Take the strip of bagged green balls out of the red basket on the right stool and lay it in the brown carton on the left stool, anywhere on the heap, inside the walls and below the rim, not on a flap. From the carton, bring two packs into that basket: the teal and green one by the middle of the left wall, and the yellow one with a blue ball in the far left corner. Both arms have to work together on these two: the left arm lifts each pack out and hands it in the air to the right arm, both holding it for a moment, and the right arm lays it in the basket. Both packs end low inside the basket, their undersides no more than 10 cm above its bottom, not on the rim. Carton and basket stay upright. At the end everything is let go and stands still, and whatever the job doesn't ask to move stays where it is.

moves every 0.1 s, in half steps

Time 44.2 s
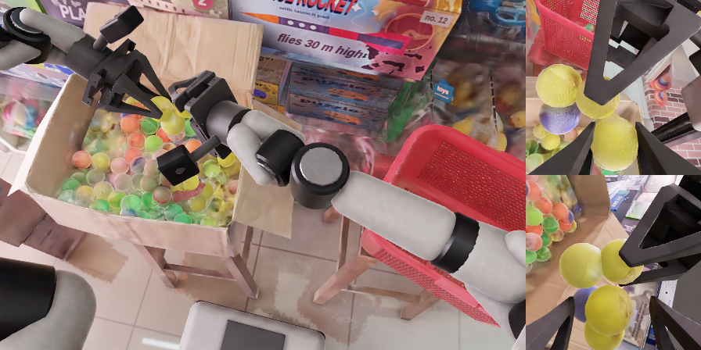C566 R469623335432543559466410526063e574598254 L464622331580545461474468409031e395565271

R496506507
R499506504500500500460
R501504504500500500460
R503504503500502498460
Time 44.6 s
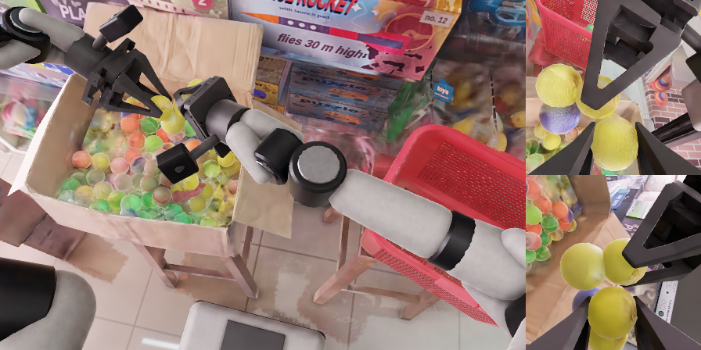C566 R469623336432543559466410526034e574599255 L464622332580545461474468409031e395565271

R500502500500500498467
R500500500500500500467
R500500500500500500467
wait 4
L500500500500500500527
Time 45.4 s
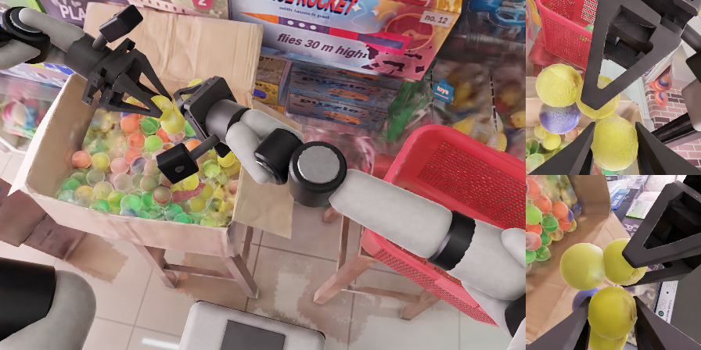C566 R469623336432543559466410526034e574599255 L464622332580545461474468409032e395565271

L500500500500500500527
L500500500500500500523
L500500500500500500506
hold
